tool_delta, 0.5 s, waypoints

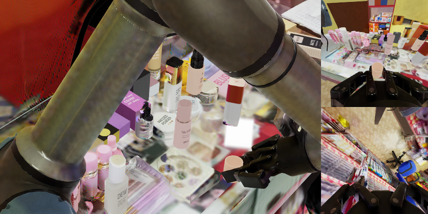R 340 525 43, 48 88 8, -14 -1 99, 88. L 194 903 1005, -74 60 30, 39 1 92, 34. Camera 940, 4 60 80, 100 -6 0

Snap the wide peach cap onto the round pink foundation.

L514495503499418500466
